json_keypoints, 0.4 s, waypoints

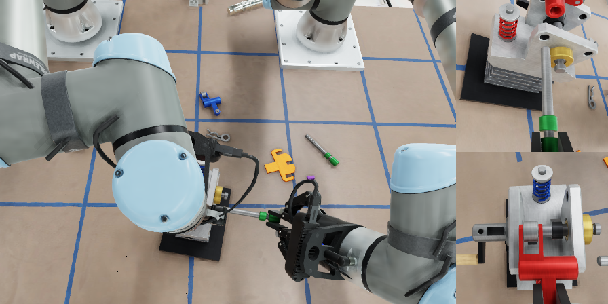R 648 -9 213, -29 5 -96, 19 98 0, 12. L 651 145 187, -52 -47 -71, -84 15 52, 16. Camera 866 18 799, -50 6 -87, 2 100 6
{"right": {"points": [682.6, -15.2, 328.3, 645.3, -24.4, 213.4, 651.4, 7.1, 213.4]}, "left": {"points": [714.2, 201.2, 272.1, 636.2, 147.9, 195.9, 666.4, 142.4, 177.4]}}

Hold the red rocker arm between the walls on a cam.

{"right": {"points": [682.4, -15.3, 328.8, 646.3, -18.6, 213.9, 650.2, 1.2, 213.9]}, "left": {"points": [714.4, 194.2, 269.1, 639.2, 141.0, 191.3, 659.5, 137.4, 178.0]}}
